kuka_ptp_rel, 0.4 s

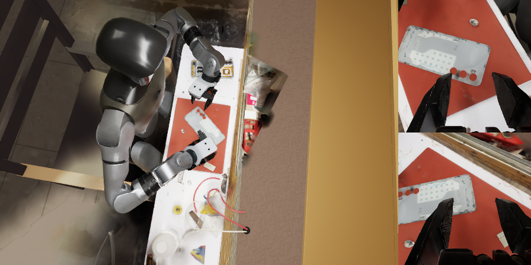R joints -26 -55 40 -31 64 39 -8, 233 -36 63, 43 63 -65, 75 -64 -13, 46. L joints -4 60 -16 -36 1 19 -73, 145 93 62, -9 -60 -80, -97 24 -8, 45. Camera 268 -267 1024, -9 26 -96, 94 33 0

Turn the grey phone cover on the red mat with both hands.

R: PTP_REL {A1 -4.53, A2 4.44, A3 2.90, A4 5.31, A5 -1.37, A6 2.31, A7 2.57}
R: GRIP(45.4)
L: PTP_REL {A1 -4.46, A2 0.77, A3 -6.12, A4 6.38, A5 -0.58, A6 -8.87, A7 0.44}
L: GRIP(44.7)
